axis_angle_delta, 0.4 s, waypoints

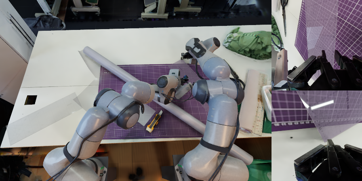R 821 -382 21, 32 36 -88, -11 93 34, 0. L 562 -347 57, 35 -63 -69, -35 60 -72, 29. Camera 8 32 1056, 45 -1 -89, -3 -100 0

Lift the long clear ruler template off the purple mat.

right position: -0.9 0.1 -3.1; rotation: -0.89 0.40 0.23 0.4
left position: 0.0 0.0 0.0; gripper: 2.8
